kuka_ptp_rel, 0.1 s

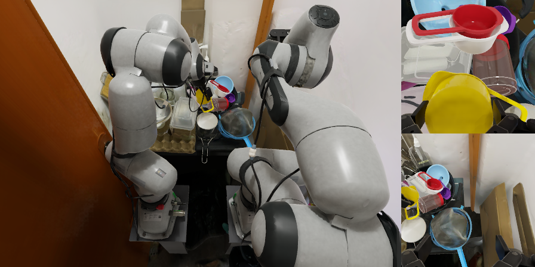R joints -5 -64 -6 -159 -1 125 -9, 353 -259 448, 51 1 -86, -1 -100 -1, 90. L joints -33 13 16 -128 -22 148 50, 551 11 169, 11 -19 -97, -77 -64 4, 90. Camera -309 -5 959, 60 3 -80, 2 -100 -2

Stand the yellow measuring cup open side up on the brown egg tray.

L: PTP_REL {A1 0.03, A2 -0.04, A3 -0.05, A4 -0.04, A5 0.08, A6 0.00, A7 -0.06}
